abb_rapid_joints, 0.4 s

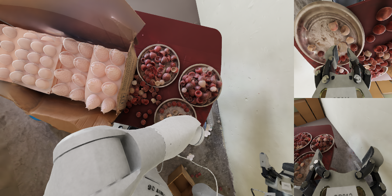R joints -80 -58 121 -130 -35 -8 79, 456 -350 297, 92 25 -29, 25 -97 -2, 126. L joints 146 93 -133 -96 71 -42 24, 322 9 75, -13 0 -99, -16 99 2, 27. Camera 389 200 704, -3 -2 -100, 53 -85 0
T_ROB_R: MoveAbsJ [-79.7,-57.6,120.7,-130.0,-34.7,-7.7,79.4], vmax, fine, tool0;
T_ROB_R: g_MoveTo 126.2;
T_ROB_L: MoveAbsJ [145.9,93.1,-132.7,-96.3,70.7,-41.6,24.3], vmax, fine, tool0;
T_ROB_L: g_MoveTo 27.1;

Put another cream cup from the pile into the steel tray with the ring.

T_ROB_L: MoveAbsJ [147.5,98.7,-130.9,-91.5,79.5,-37.1,34.3], vmax, fine, tool0;
T_ROB_L: g_MoveTo 21.5;
